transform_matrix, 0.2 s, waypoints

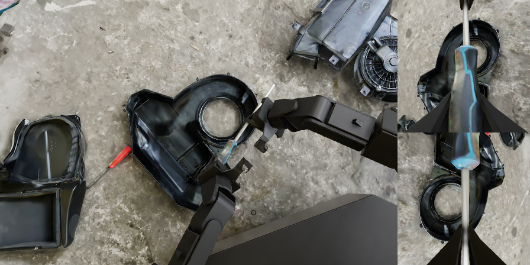R 493 -1 224, 23 57 -79, 70 46 54, 7. L 416 119 225, 63 -27 -73, -75 -48 -46, 34. Camera 373 196 1465, 11 -4 -99, -34 -94 0
right matrix: -0.672 0.704 0.229 0.493 0.679 0.463 0.570 -0.001 0.295 0.539 -0.789 0.224; gripper: 0.007
left matrix: 0.224 -0.745 0.628 0.416 -0.832 -0.482 -0.275 0.119 0.507 -0.461 -0.728 0.225; gripper: 0.034

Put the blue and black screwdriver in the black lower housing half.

right matrix: -0.672 0.705 0.229 0.493 0.677 0.459 0.575 0.000 0.301 0.541 -0.785 0.226; gripper: 0.000
left matrix: 0.227 -0.742 0.630 0.418 -0.830 -0.486 -0.274 0.118 0.510 -0.461 -0.727 0.225; gripper: 0.000
